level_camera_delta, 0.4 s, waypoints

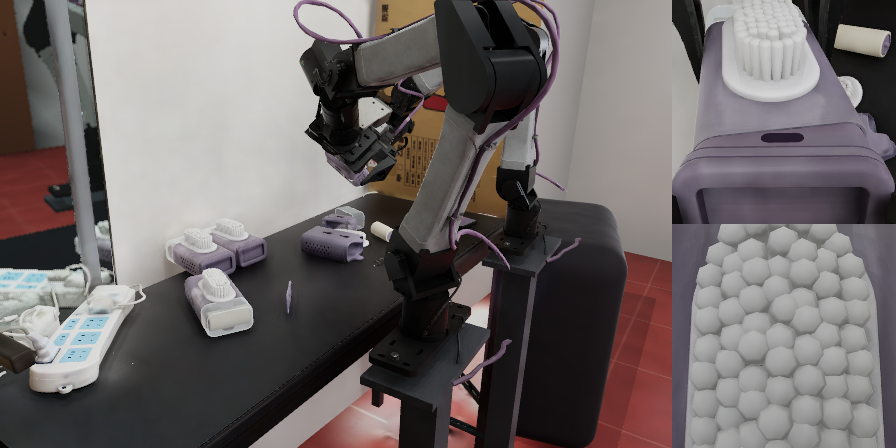R 30 272 1094, -60 40 -69, -75 -58 32, 72. L 17 222 994, 6 64 77, 73 49 -47, 69. Camera 447, 0 34 94, 100 0 0

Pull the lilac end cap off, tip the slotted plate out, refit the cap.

R501502501500500499480 L503490509505500502483
